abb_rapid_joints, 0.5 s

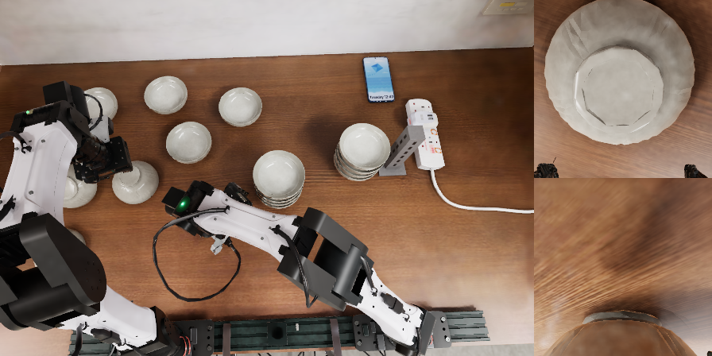R joints 60 136 107 -76 33 -66, 280 55 45, 37 -44 -82, 76 66 -1, 70. L joints 16 106 86 -63 0 -1, 356 358 122, 11 3 -99, 29 -96 0, 52. Camera 66 24 793, 36 0 -93, -4 -100 -1
T_ROB_R: MoveAbsJ [59.8,136.3,107.3,-75.7,33.0,-66.4], vmax, fine, tool0;
T_ROB_R: g_MoveTo 70.1;
T_ROB_L: MoveAbsJ [16.1,106.1,85.7,-62.5,0.1,-0.5], vmax, fine, tool0;
T_ROB_L: g_MoveTo 51.8;

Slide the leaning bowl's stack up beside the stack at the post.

T_ROB_R: MoveAbsJ [57.5,134.2,105.1,-74.4,33.3,-68.7], vmax, fine, tool0;
T_ROB_R: g_MoveTo 69.8;
T_ROB_L: MoveAbsJ [16.3,106.8,84.4,-60.7,0.1,-0.4], vmax, fine, tool0;
T_ROB_L: g_MoveTo 76.4;
